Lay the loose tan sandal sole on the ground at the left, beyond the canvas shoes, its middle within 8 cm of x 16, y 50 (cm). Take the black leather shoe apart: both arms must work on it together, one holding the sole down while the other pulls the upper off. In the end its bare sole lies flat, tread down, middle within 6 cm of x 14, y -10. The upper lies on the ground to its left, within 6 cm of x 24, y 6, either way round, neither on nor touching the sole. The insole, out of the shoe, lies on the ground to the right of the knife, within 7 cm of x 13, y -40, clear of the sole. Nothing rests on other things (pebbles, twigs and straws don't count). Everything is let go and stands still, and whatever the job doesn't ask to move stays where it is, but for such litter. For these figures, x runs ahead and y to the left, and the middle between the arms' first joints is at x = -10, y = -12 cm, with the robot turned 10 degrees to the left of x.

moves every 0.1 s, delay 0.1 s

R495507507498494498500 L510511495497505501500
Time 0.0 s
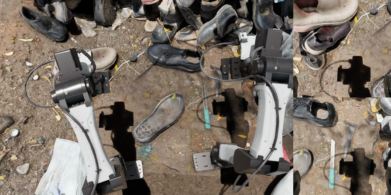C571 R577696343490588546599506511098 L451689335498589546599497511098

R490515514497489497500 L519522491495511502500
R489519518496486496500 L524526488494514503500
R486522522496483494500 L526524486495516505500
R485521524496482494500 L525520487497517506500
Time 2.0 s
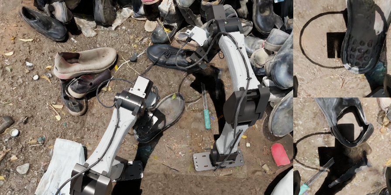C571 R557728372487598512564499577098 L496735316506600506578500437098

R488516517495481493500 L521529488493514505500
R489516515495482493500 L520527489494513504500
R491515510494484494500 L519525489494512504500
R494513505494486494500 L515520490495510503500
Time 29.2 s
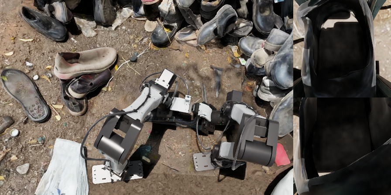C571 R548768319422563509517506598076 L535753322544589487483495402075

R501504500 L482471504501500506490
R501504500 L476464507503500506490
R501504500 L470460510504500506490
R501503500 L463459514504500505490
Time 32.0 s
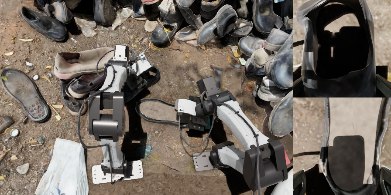C571 R543757317464593495512510599085 L496757365539590518559490420076

R507496511501508468500 L493506512505498501520
R506498512503508469500 L492503508503498501500
R510497511504507477500 L489495503502498501500
R513494512505507484500 L486489499
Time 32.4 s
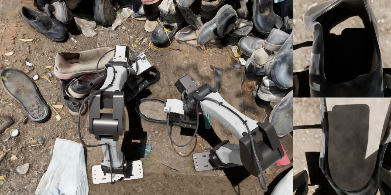C571 R540758317489599491515510598080 L496758367539590521559493420097

R514492511506506490500 L481476495
R511491511506504493500 L478463490
R509491511505502494500 L479459491
R509491511505502495500 L480450491503500501500
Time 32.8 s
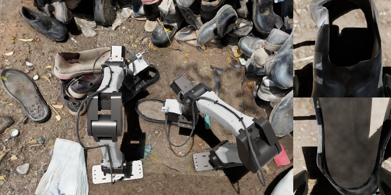C571 R542759317495600492520509598080 L492756365539590520561492421097

R508491511505501495500 L481448491503501501500
R508491511505501495500 L481449488
R508491510505501495500 L485459489
R508491510505501495500 L488464489
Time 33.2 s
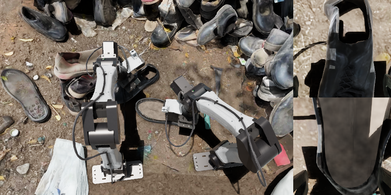C571 R542759317496600492520509598080 L487745363537590522562494422097

R507491510505501495500 L490468489
R508491510505501495500 L489467490
R508491510505501495500 L490466492503501499500
R508491511505501495500 L491467494504501499500
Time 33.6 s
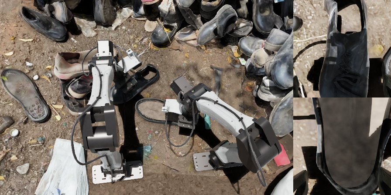C571 R542759317496600492520509598080 L484741361537591520562492422097

R508491510505501495500 L493470494504502499500
R508491510505501495500 L494472495504502499500
R507491510505501495500 L494472495504501499500
R508491510505501495500 L494471495504501499500
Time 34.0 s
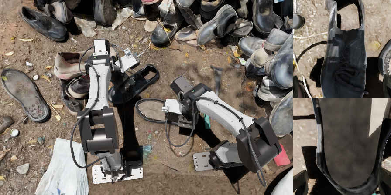C571 R542759317496600492520509598080 L482737360537591520561492421097

R508491510505501495500 L494472496504501499500
R508491510505501496500 L495474497504501499500
R508491510505501496500 L496477497504501500500
R507491510505501496500 L497479497504501500500
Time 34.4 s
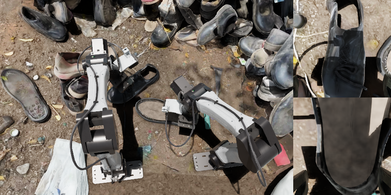C571 R542759317496600492520509598080 L482735359538590520561492421097

R507491510505501495500 L497480498504501500500
R507491510505501496500 L497480499504501500500
R507491510505501496500 L497480499504501500500
R507491510505501496500 L497480499505501500500
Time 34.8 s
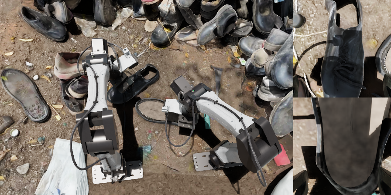C571 R542759317496600492520508598080 L482735359538591520561492421097

R507491510505501496500 L497480499505500500500
R507491510505501496500 L497480499504500500500
R507491510505501495500 L497481499504500500500
R507491510505500496500 L497481499504500499500
R507491510505501496500 L497481499504500499500
R507491510505501496500 L497481499504500500500
R507491510505500496500 L497481499504500500500
R507491510505500496500 L497481499504500500500
R507491510505500496500 L497481499504500500500
R507491510505500496500 L497481499504500500500
R507491510505500496500 L497483499504500500500
R506491509504500496500 L498488500
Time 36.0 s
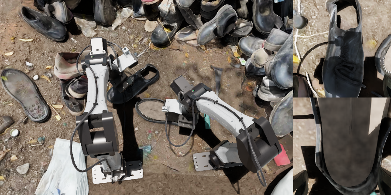C571 R542758318497600493520508598080 L481732359537590522561494421097

R505493507503501497500 L499496499
R504496504
R504498502
R503498502
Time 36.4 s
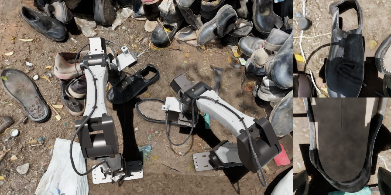C571 R543757319499600495521505598080 L481730358537590524561495421097

R502498502
R502498502
R502498502
R502498502
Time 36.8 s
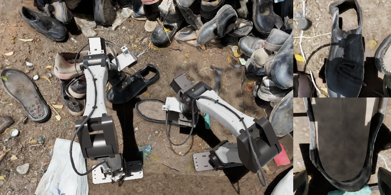C571 R543757319499600495521505598080 L481730358538590524561495421097

R502498502
R501501503
R501504504502501499500
R500506504
R499509503
R498512503
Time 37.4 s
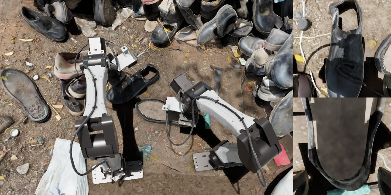C571 R544757320500600496521504598080 L481729358538590524561495421097

R498513503
R499516501
R500518500
R501519499
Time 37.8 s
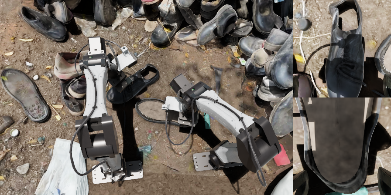C571 R543758321500600497521503598080 L481729358538590524561495421097

R500519499
R500519499
R500518499
R500518499
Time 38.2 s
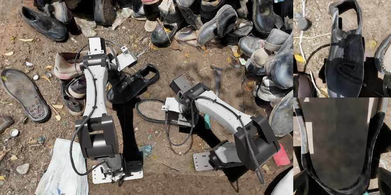C571 R543760321500600497521503598080 L481729358538590524561495421097

R500519499
R500518499
R500519499
R500519499
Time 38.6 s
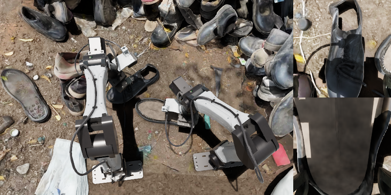C571 R543763321500600497521503598080 L481729358538590524561495421097

R500518499
R500500500500500500500
hold
R499500501
R499500501
R499503501
R499506501
R499508501
R499508501501500500495
R499508501501500500495
R499508502501500500494
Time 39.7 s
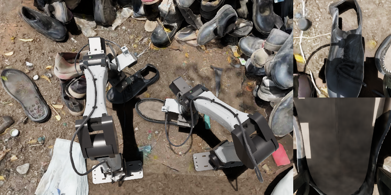C571 R543763320500600497521503598077 L481729358538590524561495421097

R499508502501500500494
R499508502501500500494
R499508502501500500494
R499508501501500500494
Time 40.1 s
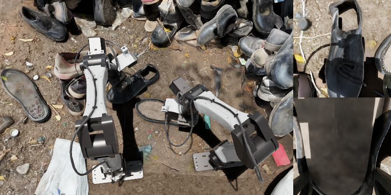C571 R543763321500600497521503598070 L481729358538590524561495421097

R499508501501500500494
R499508501500500501494
R499508501500500501494
R499508500500500501494
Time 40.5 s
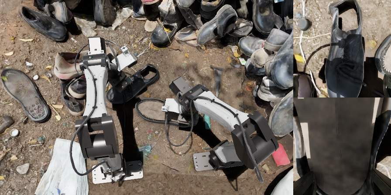C571 R543763321500600497521503598061 L481729358538590524561495421097

R499508500500500500494
R499508501500500500494
R499508501500500500494
R499508501500500500495
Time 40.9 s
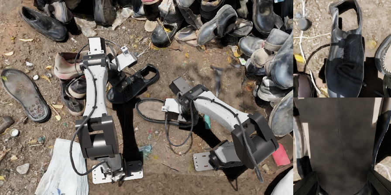C571 R543763321500600497521503598056 L481729358538590524561495421097

R499508501500500500495
R499508501501500500507
R499508500
R500508499
R500508499
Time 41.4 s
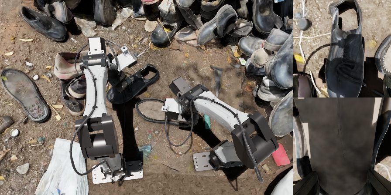C571 R543763321500600497521503598055 L481730358538590523561495421097

R500507499
R500507499
R501507499
R501507500
R501496499
R500485499
R503473499500502500500
R506462501500504501500
R517463499500511501500
R529469495499517501500
R538479490497523500500
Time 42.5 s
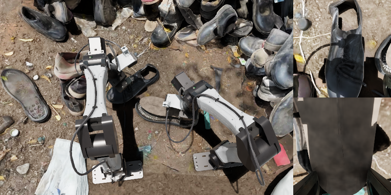C571 R545756323499600499527501596056 L481730358538590523561495421097

R541484488497525500500
R541487487497526501500
R541490486496526501500
R541493483495526501500
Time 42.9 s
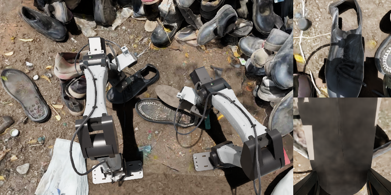C571 R558752324498600500552501586056 L481730358538590523561495421097

R540495482495525502500
R538496479495525502500
R536497476496525502500
R534498473497524503500
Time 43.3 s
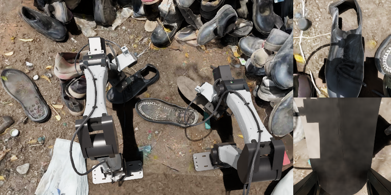C571 R573751322498600499574502567056 L481730358538590523561495421097

R533500471497524503500
R532500471498524503500
R530501472498523503500
R529501472498522503500
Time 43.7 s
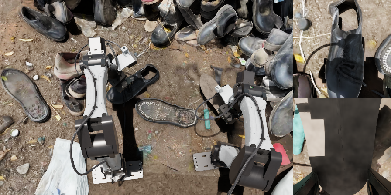C571 R587751315498600499591502541056 L481730358538590523561495421097

R529501473499521503500
R524507477499518503500
R519514480500515503500
R509523489501508503500
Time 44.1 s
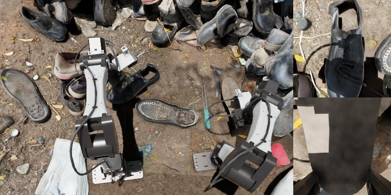C571 R598753307497600498599503514056 L481730358538590523561495421097

R504529496502503502500
R500526502502499502500
R500521505503498501500
R501512507504499500500
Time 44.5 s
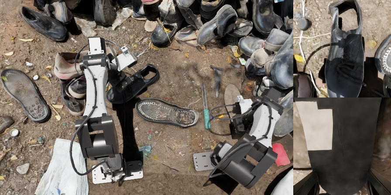C571 R599761304495600496600505508056 L481730358538590523561495421097

R499508505504499500500
R497504502503499501521
R496502501502499502521
R496498500501499502512
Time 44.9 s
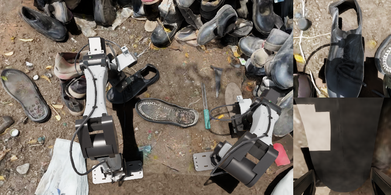C571 R600764305497600498600504508070 L481730358538590523561495421097

R496495500
R496482500
R496469500
R494450499502499502506
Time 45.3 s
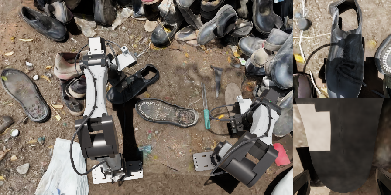C571 R600763305496600498600504508076 L481730358538590523561495421097

R492437497502499502506
R485430490500499503519
R479430483498499505517
R478452481497499506509
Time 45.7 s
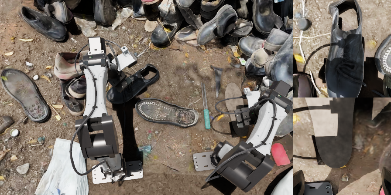C571 R602745308500600502600500508093 L481730358538590523561495421097

R479474482496499506500
R481490484496499506500
R486493490498499505500
R489493494500499504500
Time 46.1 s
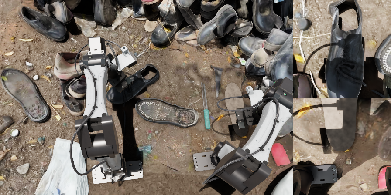C571 R600737304497600499600503508098 L481730358538590523561495421097

R490493496501499503500
R491493497
R491493497
R491493497
R491493497
R491493497
R491493497
R491493497
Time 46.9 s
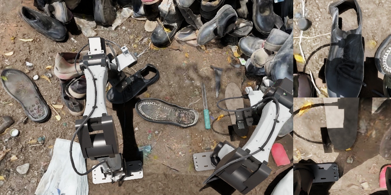C571 R599737304497600498600503508098 L481730358538590523561495421097

R492493498
R495494499
R497496500
R498497501
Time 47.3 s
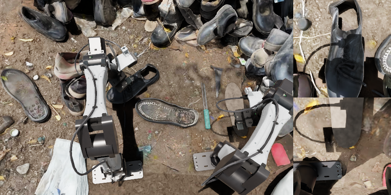C571 R598736303495600499600505508098 L481730358538590523561495421097

R499498501
R499498502
R500498502
R500498502
R500498502
R500498502
R500498502
R500498501
hold
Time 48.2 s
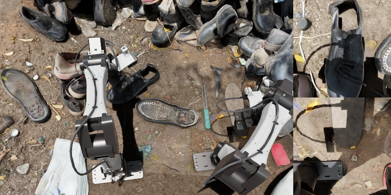C571 R597736303494600499600506508098 L481730358538590523561495421097

hold
hold
hold
hold
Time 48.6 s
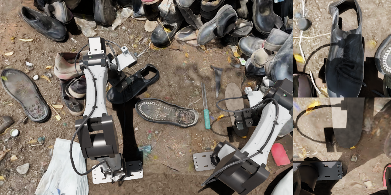C571 R597736303494600499599506508098 L481730358538590523561495421097

hold
hold
hold
hold
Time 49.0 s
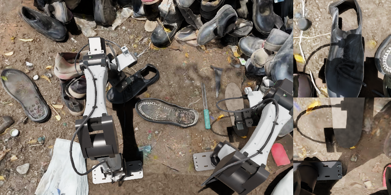C571 R597735303495600500599506509098 L481730358538590523561495421097

hold
hold
hold
hold
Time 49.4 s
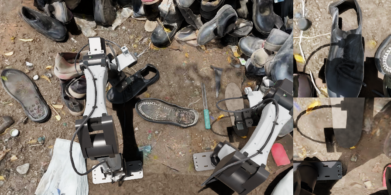C571 R597735303495600500599506509098 L481730358538590523561495421097

done
